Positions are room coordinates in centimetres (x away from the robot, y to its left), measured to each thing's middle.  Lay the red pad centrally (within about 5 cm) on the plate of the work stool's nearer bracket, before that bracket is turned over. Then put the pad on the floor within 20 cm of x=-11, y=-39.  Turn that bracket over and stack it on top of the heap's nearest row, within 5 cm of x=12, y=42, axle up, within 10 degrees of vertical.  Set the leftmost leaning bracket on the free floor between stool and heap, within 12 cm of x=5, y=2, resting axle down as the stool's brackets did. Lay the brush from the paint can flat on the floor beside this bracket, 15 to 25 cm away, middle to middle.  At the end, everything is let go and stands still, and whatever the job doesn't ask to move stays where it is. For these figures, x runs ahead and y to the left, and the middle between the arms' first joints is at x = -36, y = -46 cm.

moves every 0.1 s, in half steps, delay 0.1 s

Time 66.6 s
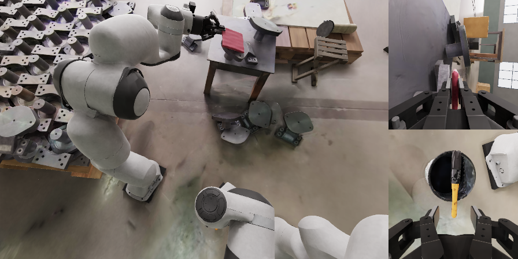C570 R527673224523595479570469435046e624574213 L532634425593531517531405506009e445579305

L502502506502502500522
L504502504502502498513
L504500504502502498513
L504498504
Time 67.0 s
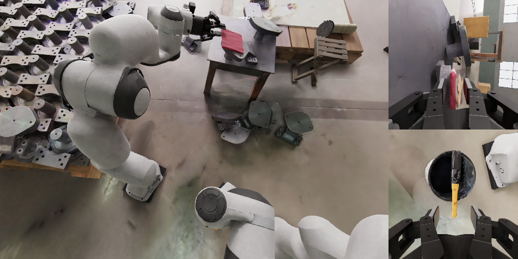C570 R527673224523595479570469435046e624574213 L532634425594531517530405505031e445579305

L502496504
L502496504
L502496502
hold
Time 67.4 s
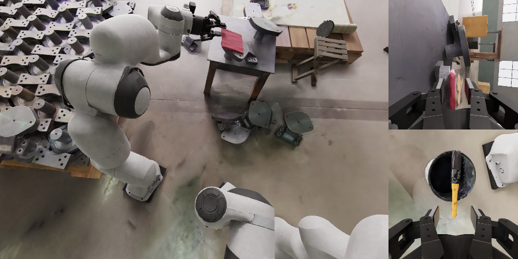C570 R527673224523595479570469435046e624574213 L532634426594530517530405505031e445580306

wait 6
L502502502
L506506504
L508508504
L510508506
L508506506
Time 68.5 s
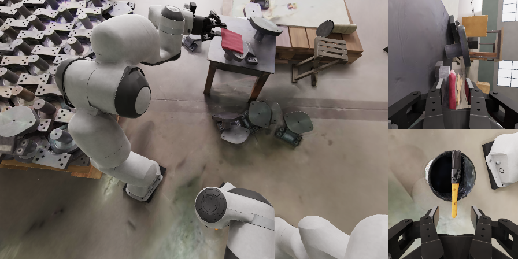C570 R527673224523595479570469436046e624574213 L533635426594530516530405505031e445580306

L506504506
L502500504500498502485
L502500504500498502485
L502500502500498502473
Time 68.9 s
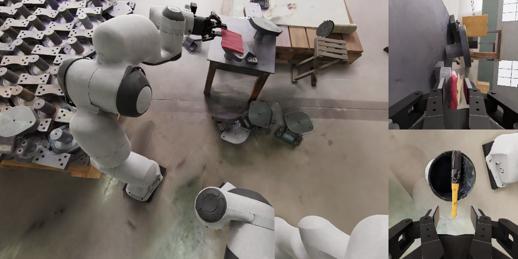C570 R527673224523595479570469436046e624574213 L534635426594530516530405505017e445580307

L502502502500498502482
L502502502500498502484
L500502502500498502491
L500502502500498502491
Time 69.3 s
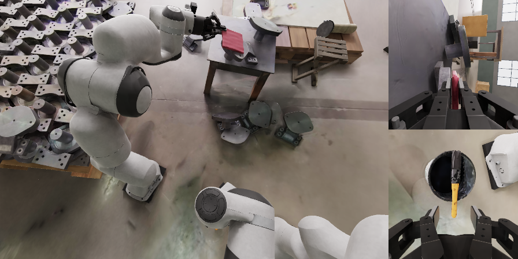C570 R527673224523595479570469436046e624574213 L534635426594530516530405505008e445580307

L502502500500498502491
L504496500
L506488500
L506480500
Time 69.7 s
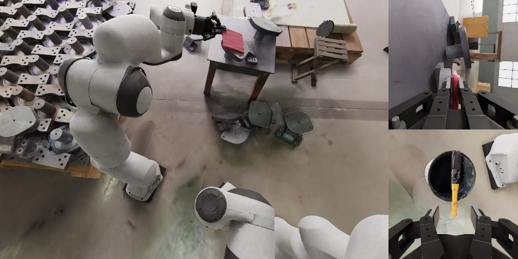C570 R527673224523595479570469436046e624574213 L534635427594531517530405505008e446580307

L504476500
L502482500
L500488498
L498494496
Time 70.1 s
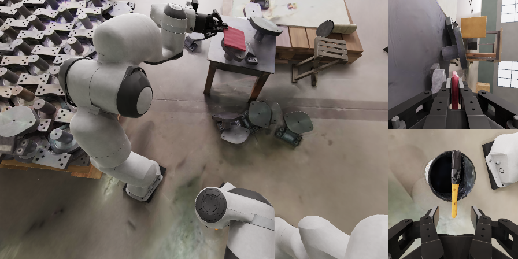C570 R527673224523595479570469436046e624574213 L535632427594530518529405504008e446580307

L496498496
L496500496
L496500496
L496500496
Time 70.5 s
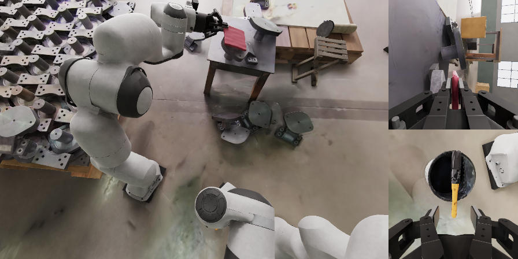C570 R527673224523595479570469436046e624574213 L535632427594530518529405505008e446580307

L496500496
L496498496
L496498496
L498498496
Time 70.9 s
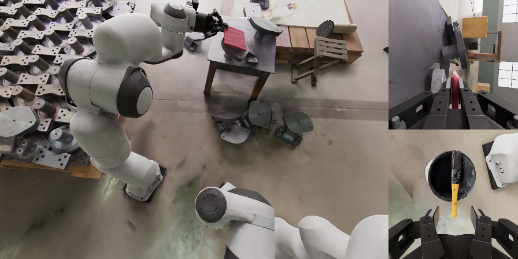C570 R527673224523595479570469436046e624574213 L535632427594531517530405505008e446580307

L498498498
hold
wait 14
L488474496
L478448494
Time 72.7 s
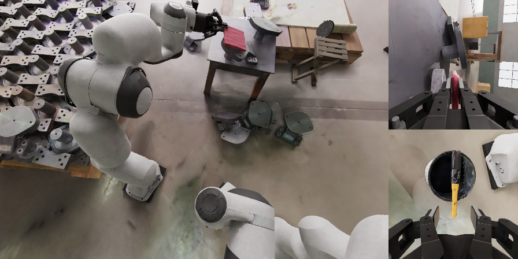C570 R527673224523595479570469436046e624574213 L535632427593531517531405505008e445580305

L454428474500504500491
L433418453500508500491
L427442429500512500491
L425470413498514500491
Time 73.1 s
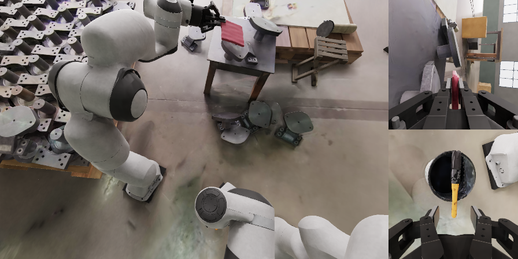C570 R527673224523595479570469436046e624574213 L528621424593532517532405504008e442577300

L431494403498514500491
L451506419498512500491
L455508418500514500491
L455508416502516500491
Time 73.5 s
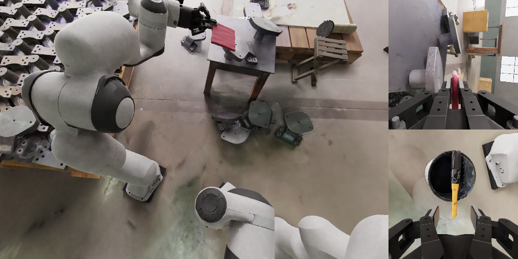C570 R527673224523595479570469436046e624574213 L519620413594533512533406505008e437573291

L447506411504518500491
L453502426504514500491
L451500423504514500491
L449500419506516500491
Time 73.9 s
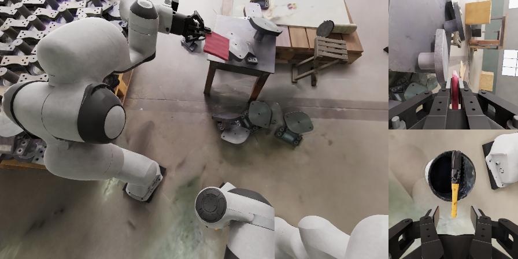C570 R527673224523595479570469436046e624574213 L512622403594535507534406503008e434571284

L445502411506516500491
L455500426506514500491
L453500424506514498491
L451500421506516498491
